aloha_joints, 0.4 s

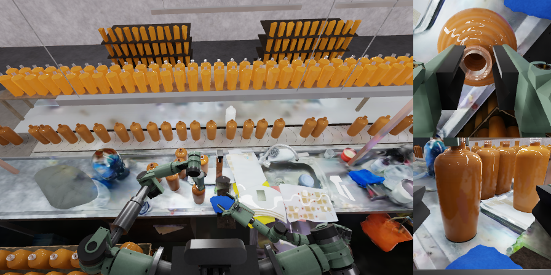R joints 107 -63 -140 -119 -36 25 70, 347 -60 144, 64 77 -4, 77 -64 0, 75. L joints 13 94 -39 -86 -69 117 -36, 409 75 193, 1 0 -100, -83 -56 -1, 21. Camera -86 8 1276, 62 1 -78, -1 -100 -2
[0.222, 1.643, -0.684, -1.494, -1.210, 2.037, -0.625, 0.28, 1.860, -1.105, -2.447, -2.076, -0.629, 0.431, 1.217, 1.00]

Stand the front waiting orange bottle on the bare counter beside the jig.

[0.222, 1.643, -0.683, -1.494, -1.211, 2.037, -0.629, 0.80, 1.860, -1.105, -2.447, -2.076, -0.629, 0.431, 1.217, 0.99]
